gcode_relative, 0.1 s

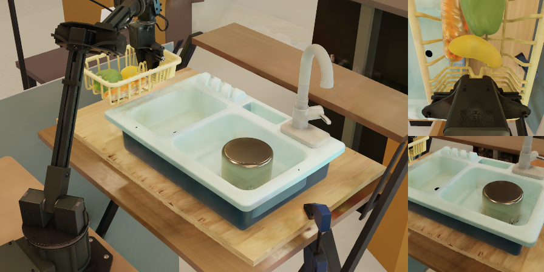R 358 246 131, -1 -1 -100, -5 100 -1, 21. Camera -275 -656 665, 55 63 -54, 76 -65 1

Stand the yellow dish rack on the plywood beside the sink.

G91 G1 X-2.0 Y7.5 Z-2.0 A0.0 B0.0 C0.6 S0.0
